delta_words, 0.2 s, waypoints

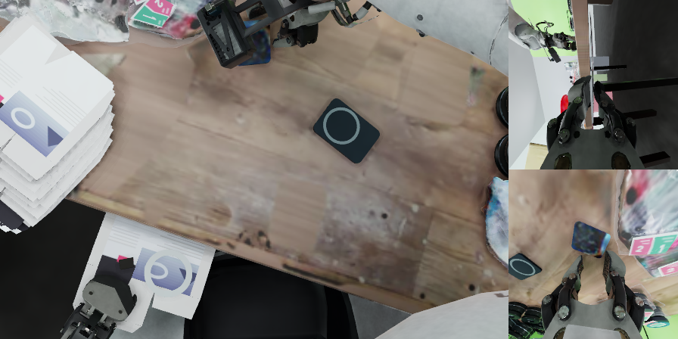R 146 822 297, -14 99 -8, -44 1 90, 37. L -38 859 -24, 53 15 83, -4 99 -15, 1. Camera 834, 15 98 14, 99 -15 0

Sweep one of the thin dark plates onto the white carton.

R left 17 near 22 tipaway 0 close 1 L left 5 up 5 near 24 tipnear 1 cw 1 close 1
